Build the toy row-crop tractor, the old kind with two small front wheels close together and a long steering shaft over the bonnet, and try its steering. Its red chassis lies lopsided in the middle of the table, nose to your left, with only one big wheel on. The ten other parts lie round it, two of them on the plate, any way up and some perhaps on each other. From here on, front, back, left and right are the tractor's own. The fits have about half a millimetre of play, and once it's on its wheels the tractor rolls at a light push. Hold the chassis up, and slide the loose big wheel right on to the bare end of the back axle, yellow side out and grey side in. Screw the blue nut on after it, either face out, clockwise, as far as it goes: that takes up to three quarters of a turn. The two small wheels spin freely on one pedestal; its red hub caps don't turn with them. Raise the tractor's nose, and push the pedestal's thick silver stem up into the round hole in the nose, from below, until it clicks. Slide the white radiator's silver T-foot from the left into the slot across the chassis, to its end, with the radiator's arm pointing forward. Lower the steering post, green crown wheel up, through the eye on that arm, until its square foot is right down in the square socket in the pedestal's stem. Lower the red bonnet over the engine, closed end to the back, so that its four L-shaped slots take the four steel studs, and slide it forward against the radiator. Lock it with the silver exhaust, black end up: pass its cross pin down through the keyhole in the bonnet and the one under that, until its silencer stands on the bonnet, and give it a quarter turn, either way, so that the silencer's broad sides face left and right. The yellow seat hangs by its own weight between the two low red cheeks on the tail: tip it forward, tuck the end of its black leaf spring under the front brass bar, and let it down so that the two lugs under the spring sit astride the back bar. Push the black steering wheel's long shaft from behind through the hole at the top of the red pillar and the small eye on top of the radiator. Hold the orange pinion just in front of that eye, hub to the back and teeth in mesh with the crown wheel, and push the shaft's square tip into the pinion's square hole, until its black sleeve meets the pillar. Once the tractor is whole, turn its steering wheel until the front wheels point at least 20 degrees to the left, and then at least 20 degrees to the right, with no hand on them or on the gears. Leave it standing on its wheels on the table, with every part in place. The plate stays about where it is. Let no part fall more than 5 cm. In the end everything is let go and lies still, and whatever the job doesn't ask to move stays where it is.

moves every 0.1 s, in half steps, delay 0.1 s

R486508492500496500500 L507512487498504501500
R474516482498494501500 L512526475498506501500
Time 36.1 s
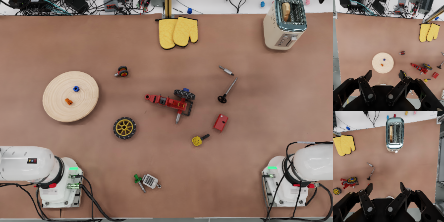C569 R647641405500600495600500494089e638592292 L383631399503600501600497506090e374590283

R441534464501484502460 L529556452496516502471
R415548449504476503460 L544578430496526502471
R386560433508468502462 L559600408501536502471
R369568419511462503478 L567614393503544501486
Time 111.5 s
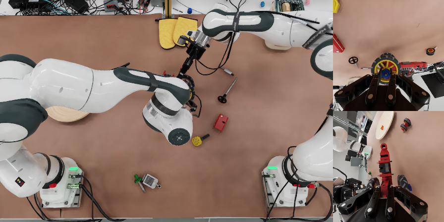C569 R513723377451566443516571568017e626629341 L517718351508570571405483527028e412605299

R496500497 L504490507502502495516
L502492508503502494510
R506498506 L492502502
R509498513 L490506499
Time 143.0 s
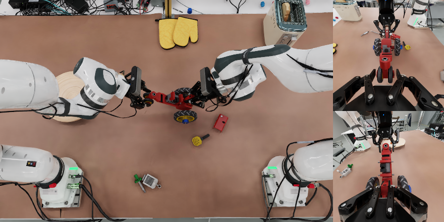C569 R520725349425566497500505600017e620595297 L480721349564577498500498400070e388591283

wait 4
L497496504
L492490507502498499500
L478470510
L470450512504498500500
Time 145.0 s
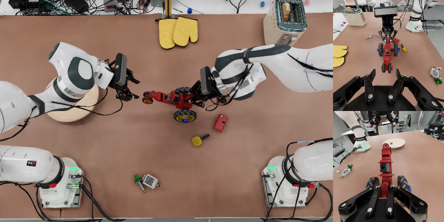C569 R520725350424565497501505600017e620595297 L469701350564577499500499400070e384590257

L496494497
L497496499
L499496498
hold
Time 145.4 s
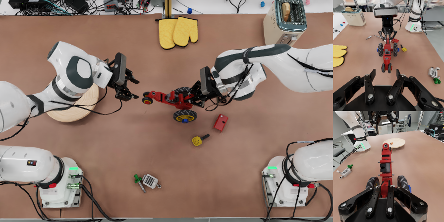C569 R520725350424565497500505600017e620595297 L469701350564577499500498400070e384590257

hold
hold
hold
hold
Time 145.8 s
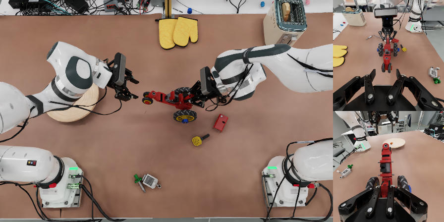C569 R520725349424565497500505600017e620595297 L468700349564577499501498400070e384590256

hold
R496498500503500496490
R490498499503500494490
R485502497503498485490
R480506497503496476490
R478508501502496467490
R474510503503496464490
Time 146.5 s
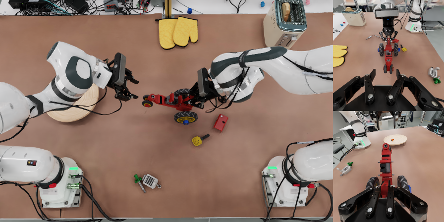C569 R520726348430571496499505600017e619595296 L468700349564577499500498400070e384590256

R473512508503498464490
R474516510504498466490
R476518522505500468490
R474520532506502469490
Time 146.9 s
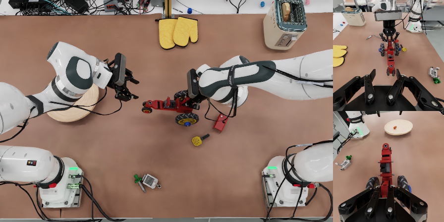C569 R518727345446584494496504600017e617595295 L469700349564577499500498400070e384590256

R472520536506504474490
R466520534506504478490
R466524525503502480490
R467526518500500479490
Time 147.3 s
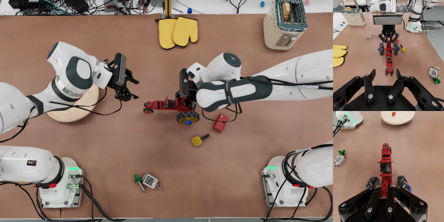C569 R517728347460592498498502600017e615596295 L469700349564577499500498400070e384590256

R470528516499500482490
R473530517501498486490
R476530518501498490490
R478530519501498493490
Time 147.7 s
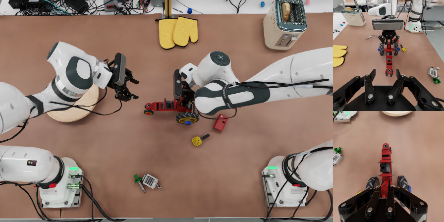C569 R515729347469595498499502600017e612597296 L469700349564577499500498400070e384590256

R478530519502498495490
R480530518502498495490
R480528518502498495490
R482526517
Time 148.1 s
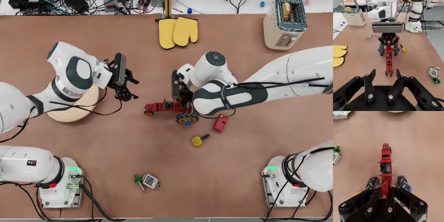C569 R515730347472596497499502600017e611597297 L469700349564577499500498400070e384590256

R482524517
R482522517
R485520518
R485520518
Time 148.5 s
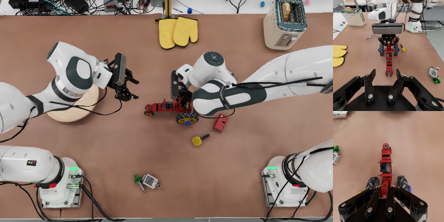C569 R514731347473596497499503600017e610598298 L469700349564577499500498400070e384590256

R485520515
R487516509
R491510505
R495502503
